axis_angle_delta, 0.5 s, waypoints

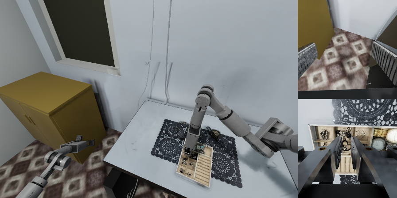R 415 -185 93, 2 -1 -100, 91 -41 3, 15. L 596 424 -67, 74 -3 -68, -1 -100 3, 81. Base. Camera 55 1 683, 81 0 -59, 0 -100 -1

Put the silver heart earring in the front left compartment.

right position: -5.2 2.6 -2.9; rotation: 0.52 0.24 -0.82 1.3; gripper: 1.2
left position: 0.0 0.0 0.0
base: 0.0 0.0 0.0
